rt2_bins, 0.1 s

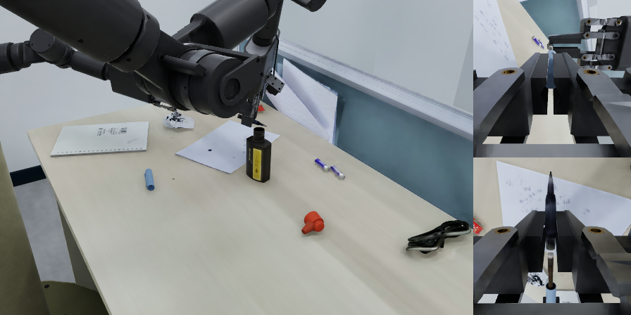R 547 -56 97, 12 38 -92, -77 -55 -32, 8. L 469 46 112, 62 -76 -19, -14 -35 93, 3. Camera 64 -815 511, 44 75 -50, 86 -51 0

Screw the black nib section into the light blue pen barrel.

0 128 128 128 128 128 128 255 129 127 128 128 128 128 255
